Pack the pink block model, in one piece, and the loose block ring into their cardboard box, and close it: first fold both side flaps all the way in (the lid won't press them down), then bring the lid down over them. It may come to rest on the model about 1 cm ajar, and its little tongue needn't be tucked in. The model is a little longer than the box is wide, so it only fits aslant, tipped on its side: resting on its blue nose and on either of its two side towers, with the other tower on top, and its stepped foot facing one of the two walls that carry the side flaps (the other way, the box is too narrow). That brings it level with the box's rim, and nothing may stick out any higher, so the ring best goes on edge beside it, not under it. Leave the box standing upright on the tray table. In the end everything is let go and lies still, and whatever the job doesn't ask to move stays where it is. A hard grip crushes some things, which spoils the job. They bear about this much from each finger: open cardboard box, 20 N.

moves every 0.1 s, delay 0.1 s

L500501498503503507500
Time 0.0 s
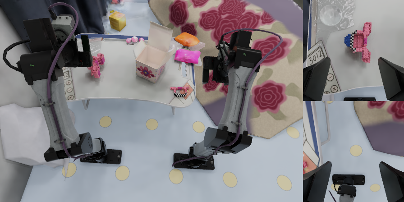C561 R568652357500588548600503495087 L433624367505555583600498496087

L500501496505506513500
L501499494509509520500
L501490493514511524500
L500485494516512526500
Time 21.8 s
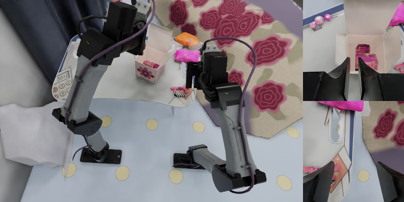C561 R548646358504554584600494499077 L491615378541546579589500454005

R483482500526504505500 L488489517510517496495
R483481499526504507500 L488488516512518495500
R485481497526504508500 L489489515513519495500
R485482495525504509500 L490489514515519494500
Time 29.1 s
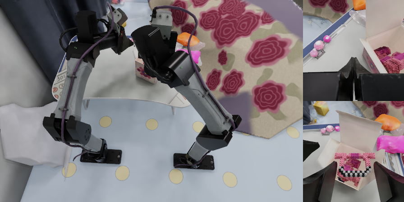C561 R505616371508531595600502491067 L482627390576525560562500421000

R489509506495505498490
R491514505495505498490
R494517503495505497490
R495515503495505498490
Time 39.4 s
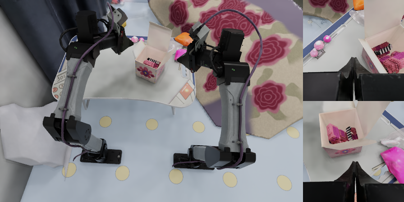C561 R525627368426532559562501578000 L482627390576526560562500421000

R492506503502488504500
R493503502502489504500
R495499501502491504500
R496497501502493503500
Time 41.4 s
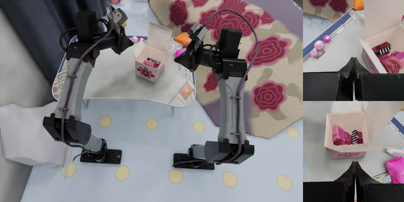C561 R523628369417527549551501586000 L482627391576526560562500421000

hold
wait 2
R491499505 L506500498499499499500
R481497509 L511499496
R478496512 L514498495
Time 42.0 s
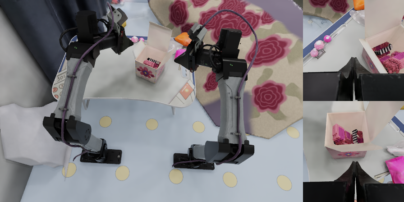C561 R522629369417528549551502586000 L482627391576526560562500422000

R478493514 L517496492
R481491516503503501500 L519495490
R481489517503504501500 L519493488
R478490518504503502500 L520493486
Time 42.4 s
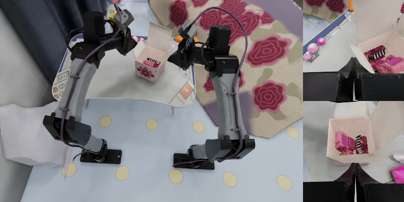C561 R514629372417530546550504587000 L489628389576527559562499421000

R479491518504503502500 L519492485501498498500
R483492516504503502500 L514491486502497498500
R486495515504503501500 L510492487502498498500
R488497514504503501500 L510494486502499498500
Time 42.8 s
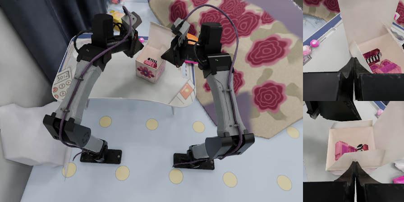C561 R509629375417530547550504586000 L494629388574528561564500423000

R489499512503503501500 L511497485
R491500511503503501500 L510497485
R493504510502502501500 L508498486
R493508510 L505498488
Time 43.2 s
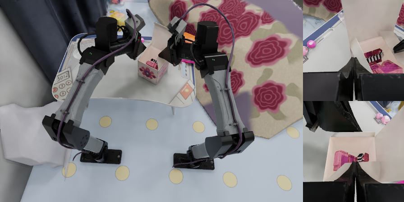C561 R507628376417528548551501586000 L497631386574528561563500423000

R493512510 L504498488
R494511509 L504495489502501497500
R495508507 L504492489502501497500
R496504507 L503489490502501497500
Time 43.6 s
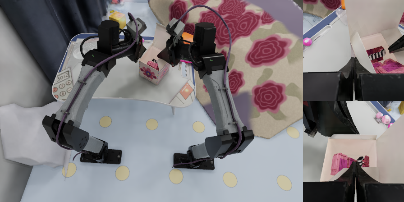C561 R506631377417529548550502586000 L497633386574529561564499423000

R496503506 L502488489503501497500
R496503505 L502487489503501497500
R496503505 L502487489503501498500
R497502504 L502488491503501498500
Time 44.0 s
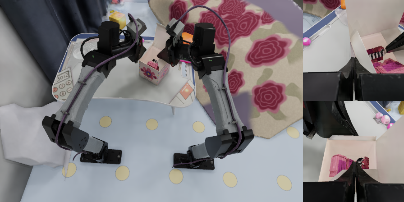C561 R505632378417528548551502586000 L497633385574528561564499423000

R499500503 L501491494
L500496498
hold
L500502501
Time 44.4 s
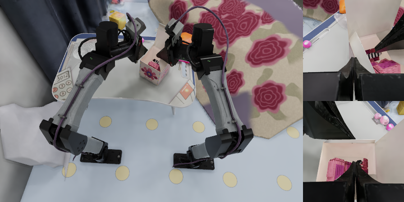C561 R505632379418528550552501585000 L498630383575525561563500423000

L500502501
L500502501
L500502501
L500502501
hold
L500502501
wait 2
R503498497500501500500 L495496503501504500500
R506497495501502501500 L490490505502508500500
R510498492 L492482505505513500500
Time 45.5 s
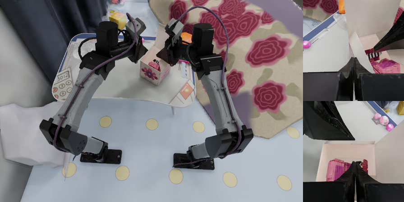C561 R505632379418528550552502585000 L497629383577524559561499421000

R514498490501504501500 L495475505507516500500
R512501490499503500500 L507480498506516501500
R511504493498503500500 L514489493504514501500
R509504497497503500500 L516500490500511502500
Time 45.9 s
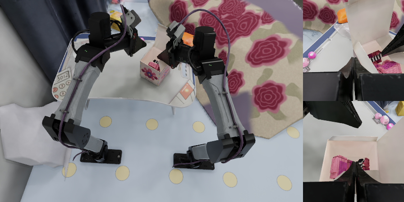C561 R506632376418526551552500585000 L496623385583519552553503415000

R508505498497502500500 L515505492498508503500
R508505498497502500500 L515508492498507503500
R508505498497502499500 L512510494497505503500
R508505498497502499500 L507508496498504503500
